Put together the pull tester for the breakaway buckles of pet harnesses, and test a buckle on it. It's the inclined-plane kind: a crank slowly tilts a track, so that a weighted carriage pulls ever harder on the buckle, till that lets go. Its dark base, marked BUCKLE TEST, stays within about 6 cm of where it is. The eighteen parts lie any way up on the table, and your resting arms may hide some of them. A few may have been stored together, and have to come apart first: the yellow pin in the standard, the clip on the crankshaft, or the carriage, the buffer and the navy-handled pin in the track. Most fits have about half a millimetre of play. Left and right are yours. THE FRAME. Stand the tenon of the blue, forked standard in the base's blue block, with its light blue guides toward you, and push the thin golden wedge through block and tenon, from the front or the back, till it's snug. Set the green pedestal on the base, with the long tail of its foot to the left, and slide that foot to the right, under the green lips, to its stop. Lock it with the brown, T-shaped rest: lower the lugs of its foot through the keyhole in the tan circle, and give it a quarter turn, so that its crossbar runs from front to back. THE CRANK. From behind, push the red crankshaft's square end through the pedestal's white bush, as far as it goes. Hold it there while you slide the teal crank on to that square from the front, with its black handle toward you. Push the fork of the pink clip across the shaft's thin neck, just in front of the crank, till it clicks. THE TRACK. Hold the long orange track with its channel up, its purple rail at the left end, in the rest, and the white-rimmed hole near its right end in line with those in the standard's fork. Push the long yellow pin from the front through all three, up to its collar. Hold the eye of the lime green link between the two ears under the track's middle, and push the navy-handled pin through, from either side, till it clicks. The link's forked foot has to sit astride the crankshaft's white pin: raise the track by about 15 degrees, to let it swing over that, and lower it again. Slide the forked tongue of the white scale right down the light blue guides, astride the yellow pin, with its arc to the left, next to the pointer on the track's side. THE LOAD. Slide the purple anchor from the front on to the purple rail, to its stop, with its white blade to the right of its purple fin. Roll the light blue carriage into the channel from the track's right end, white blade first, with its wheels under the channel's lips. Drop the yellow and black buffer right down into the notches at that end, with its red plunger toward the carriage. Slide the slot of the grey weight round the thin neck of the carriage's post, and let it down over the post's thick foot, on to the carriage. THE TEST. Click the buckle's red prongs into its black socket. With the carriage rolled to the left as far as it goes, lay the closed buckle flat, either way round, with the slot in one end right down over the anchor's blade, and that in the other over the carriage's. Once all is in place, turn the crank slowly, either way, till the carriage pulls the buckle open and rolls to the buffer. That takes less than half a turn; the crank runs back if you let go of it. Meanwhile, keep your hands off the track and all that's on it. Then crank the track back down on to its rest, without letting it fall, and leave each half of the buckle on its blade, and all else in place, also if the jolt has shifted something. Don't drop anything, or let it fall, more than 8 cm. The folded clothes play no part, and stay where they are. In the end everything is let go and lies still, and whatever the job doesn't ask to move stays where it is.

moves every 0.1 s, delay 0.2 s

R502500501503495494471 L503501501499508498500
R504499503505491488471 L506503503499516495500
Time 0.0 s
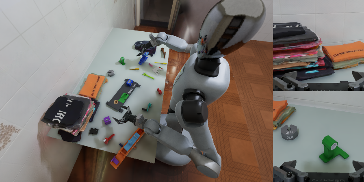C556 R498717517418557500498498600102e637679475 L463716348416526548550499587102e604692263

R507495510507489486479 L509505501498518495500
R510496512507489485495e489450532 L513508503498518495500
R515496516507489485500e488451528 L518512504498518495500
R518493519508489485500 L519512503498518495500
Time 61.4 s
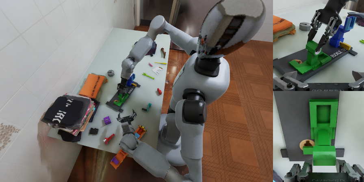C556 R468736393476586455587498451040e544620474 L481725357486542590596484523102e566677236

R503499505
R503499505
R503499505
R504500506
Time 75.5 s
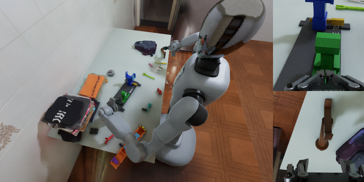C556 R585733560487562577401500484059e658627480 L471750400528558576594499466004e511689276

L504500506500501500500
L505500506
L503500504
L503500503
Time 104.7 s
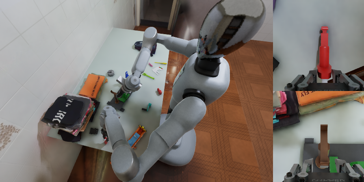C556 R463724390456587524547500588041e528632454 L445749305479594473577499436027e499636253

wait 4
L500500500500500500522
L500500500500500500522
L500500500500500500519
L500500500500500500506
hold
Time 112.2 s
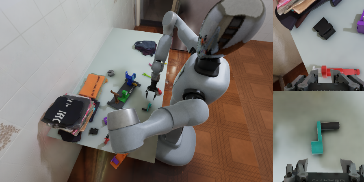C556 R533749395482584450406501535061e569619490 L450735306441581501559542569023e497589272

L502515486512505509500e511533462
L499512487512505509500
L497508492513506509500
L496507492513505509500
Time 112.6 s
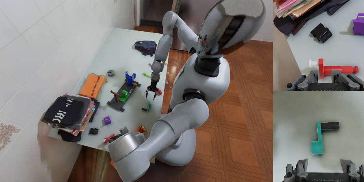C556 R533749395482584450406501535061e569619490 L451740303431569522560537571023e500602258

L492506496507504505500
L490508498
L488504505e516514481
L492505503501500501500e521515477
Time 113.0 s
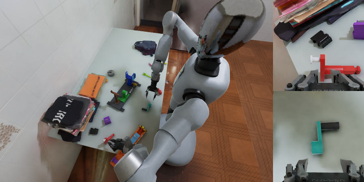C556 R533749395482584450406501535061e569619490 L450743301427559535561533572023e505612248

L492502502
L493502503
L496503502e512509488
L496503501e515511486
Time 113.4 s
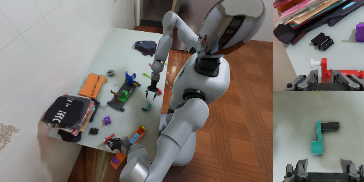C556 R533749395482584450406501535061e569619490 L447745303426557536561533572023e509617243

L495502502
L495500503501501500476
L499501500501501500476e503502497
L499500499500500501486
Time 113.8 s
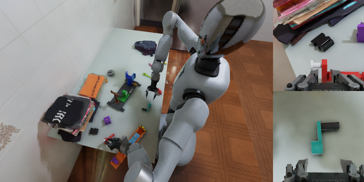C556 R533749395482584450406501535061e569619490 L445746304427557536561533572018e513620240

L500500500500500500491
L500500501500500500491
L500499501500500500491
hold
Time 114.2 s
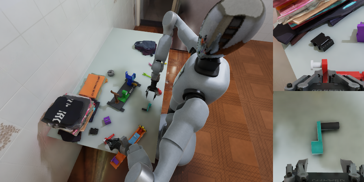C556 R533749395482584450406501535061e569619490 L445746303427557537561533572009e513621239

hold
hold
hold
hold
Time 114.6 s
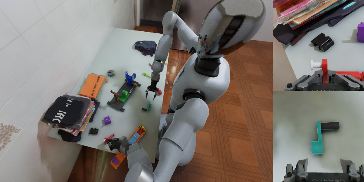C556 R533749395482584450406501535061e569619490 L445746304427557537561533572009e512619240

L500486500
L500471500
L504476511505499496491
L509489523508500493491e481477524
L509499515506500495491
L502499505
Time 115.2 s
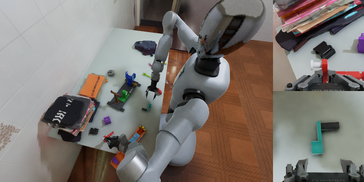C556 R533749395482584450406501535061e569619490 L445739306428558538561527574009e507609247

hold
hold
hold
R496495498500499508478 L502499506507496498491
R493490497500498515478 L504498512513491496491
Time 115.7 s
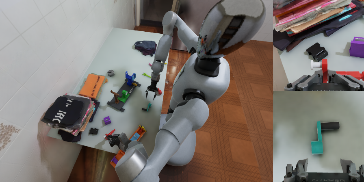C556 R533749395482584450406501535061e569619490 L447738309430559540562523575009e507609247

R493484492499499517484 L507497517515490495491e527526470
R488481489499499517495 L508495521516491495491e533531467
R484479486499499516500 L508493521516490496491
R480479486499499516500e507511503 L507491523516490496491
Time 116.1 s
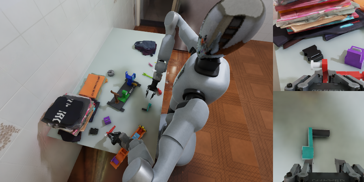C556 R528745394465579449408480533040e573620492 L449738313428555542554506584009e513615240

R478480485499499515500e504513502 L510492523516490495491e510522492
R476481485499499514500 L508490523517491496491e493512504
R475482484499498514500 L509490523517491496491
R474483483499498514500 L510491523516492496491
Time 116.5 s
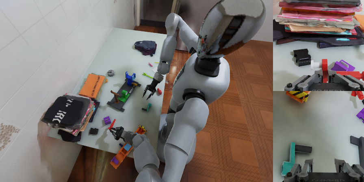C556 R519736389448568448415459533039e574624493 L452735322425549543540482590009e520626234

R473485485500499513500 L511491524516493496491e502520499
R472487485500499513500 L510491522517493496491e520530487
R472488484500499514500e487520494 L507489517518491496491
R472490484500499513500e487522493 L506488517519491496491e528532486
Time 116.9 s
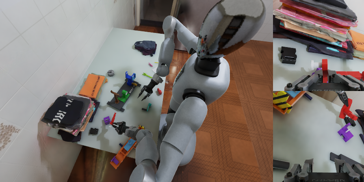C556 R508729383436556447424443532039e569628491 L455732330422543545528460587009e516631236

R471491484499499513500 L506485517522490496491e538541485
R469492484500499514500 L506484516525488495491e547547484
R469495484500499514500 L505483514527487494491e552549485
R469495484500499515500 L503482509529486493491e557549486
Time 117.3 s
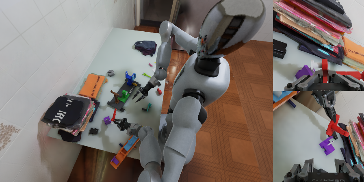C556 R496725377427542445436429531039e563636488 L458730337421538547521445581009e524641233

R469498485500499516500 L501483502530485492491e558545488
R470500485500499516500e486531483 L499485497528486493491e555539491
R481502491500500509500e494521490 L498491493517490496491e540525495
R483503493500500509500 L499496496511495497491
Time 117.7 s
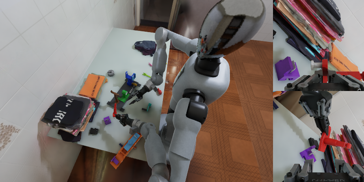C556 R484723370421524444453417530039e555645481 L460725344418529549508421561009e535654231

R481501491500499512500 L500496501511497497491
R482504490500500511500 L501498502511497497491e529519501
R490503495500500506500 L501500501506498498491e530518502
R492503495500500506500 L499500498506498498491
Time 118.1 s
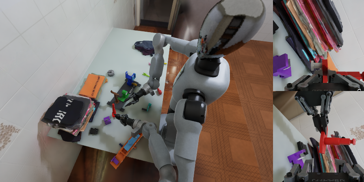C556 R477723367419512443466411530039e552653476 L460723344415524547500411545009e547662230

R490502496500500509500 L498499498508498498491
R491504494500499508500 L499500498508498497491e529516505
R492503496500499507500 L500501499506498497491e533518506
R493501497500500506500 L499500497505497498491
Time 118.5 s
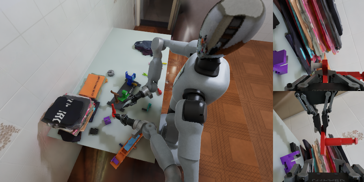C556 R473724365418503443476408531039e550659472 L460723344415522547496406535009e556667231

R494503497500500508500e501517492
R495503497500499511500
R495507498500500512500 Le518509505
R496504499500500507500 Le518509505
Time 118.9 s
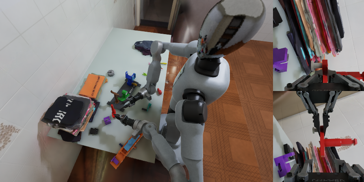C556 R471725364419493442486406530039e549664469 L460723343414521546493405530009e564672233

R498503499
R498499500
R499499499
R499498499
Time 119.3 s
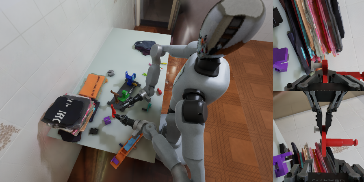C556 R471727363420487442494405531039e549669466 L460723343414521546492405529009e567673233

R499498499
R499498499
hold
hold
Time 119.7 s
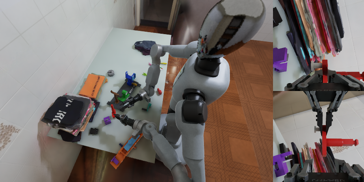C556 R470727363420486442494405531039e549669465 L460723343414521546493405530009e568674234

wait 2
R490498493500500499494
R482496488500500499494
R481494488
R485497492
R487499493e501506497
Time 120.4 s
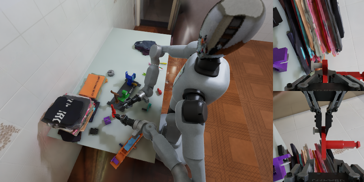C556 R466725360420487441493405531034e547669463 L460723343414521546493405530009e568674234

R489499494e503507498
R491500496
R494501496
R494500496
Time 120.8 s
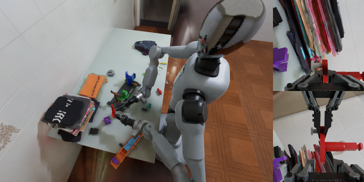C556 R461724357420487442493405531034e546670461 L460723343414521546493405530009e568674234

R494501497
R494501497e505507500
R495501497e506508500
R497502501500501499466
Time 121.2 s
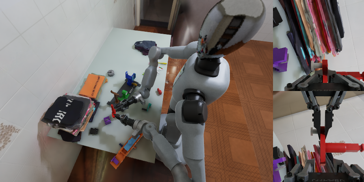C556 R459723355420487441493405530034e545671460 L460723343414521546493405530009e568674234

R499502502500501499466
R500502502500501499478
R500501501500501500491
R500501501500500500491
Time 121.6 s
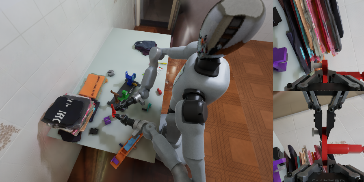C556 R458724354420487442493405530009e546672460 L460723344414521547493405529009e568674234

R500500502500500500491
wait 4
L500500500
hold
L500500500500500500515
L500500500500500501515e508504502
L500500500500500501513e508504502
hold
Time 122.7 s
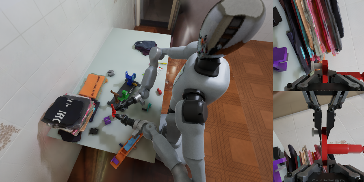C556 R458724354420488442493405530009e547672460 L460723344414521546493405529015e568674234

hold
hold
hold
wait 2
L509496495
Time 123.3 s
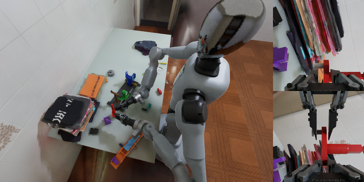C556 R458724355420487442493405530009e547672460 L460723344414521546493405530023e570674234

L519494490
L524493488e528483493
Re506506502 L525493489e533484496
R500488500e508501508 L517489506501509498500
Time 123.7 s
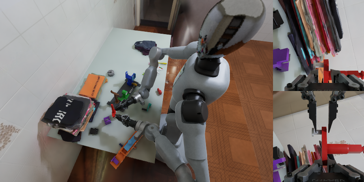C556 R458724354420487442493405530009e547672460 L464722340414520546494405530023e572670232

R499474501 L508484523501517498500
R500463499 L504478529500519500500
R500461498 L508480531498518499500
R500463498 L511481533497517500500e476487494
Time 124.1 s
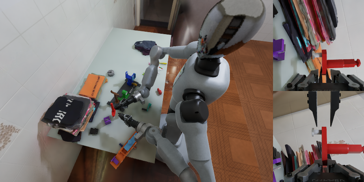C556 R458718355419488442493405530009e548671463 L469717344422522558496405530023e574663229

R500462498e506488513 L513481534497516501500e478491497
R501476499e506495509 L514484533496516501500
R501489500 L515484534495516501500
R501498499 L510490521497509501500
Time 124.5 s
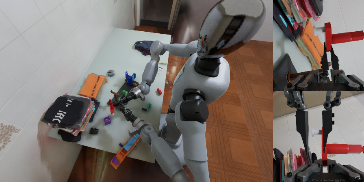C556 R458706354419488442493405530009e549665468 L473711356438525574504406535023e563657226

R500498499 L506496508500503500500
R501499497 L507497505
R501499497 L507497505
R501499496 L506497505
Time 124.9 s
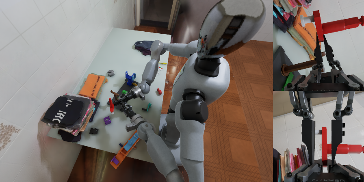C556 R457704355419488443493405530009e550665469 L475709362444528578508408539024e557654226

R501498496 L506497505
R501498497 L506497505
R502498497 L506497505
R502498497 L506495495
R502498496 L507494485
R501498497 L504496478
L503498476
L502497475
L502498475
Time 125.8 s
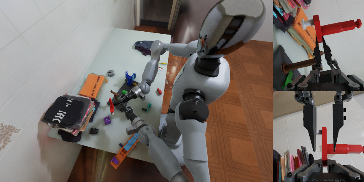C556 R458704354420488442493405530009e549664469 L477706356446527580509408537024e562649224

R500491501506497503491 L500500485
R500482503512493506491 L499502494
R496471509515492509491 L503496507501504507500
R496469511515492508491 L506492516503507514500
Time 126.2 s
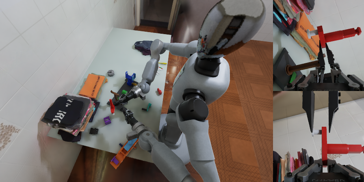C556 R458702354422489438494403525009e549661470 L478705349446527580509408537024e570646223

R497468514515492508491 L507492520503508516500e483514503
R496467516515492508491 L508493522503508516500e483516504
R495469519515492508491e511460516 L507492523502508517500
R494469520514492508491e514464514 L508493523501508516500
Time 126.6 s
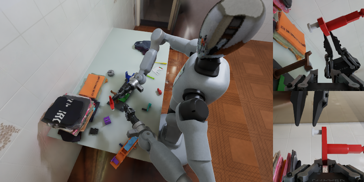C556 R457690357432495427504400504009e549643476 L480700356450513586531410532024e565649224

R492471524514493508491 L509493523501509516500
R491472526515492509491 L509493524500509516500
R489477530515493509491 L507494523499509517500
R487481532515493508491 L507492522499509517500
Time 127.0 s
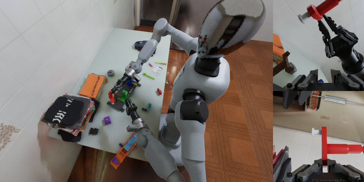C556 R457679364442503418516402485009e553628481 L484695367460500592556421524024e558656226

R488487532515493508491 L506494520498509516500
R487489534515493509491e508482502 L507495520497510515500
R487496535515493509491e505487501 L505496519496510515500
R485498535514494509491 L504496518495510515500e486514510
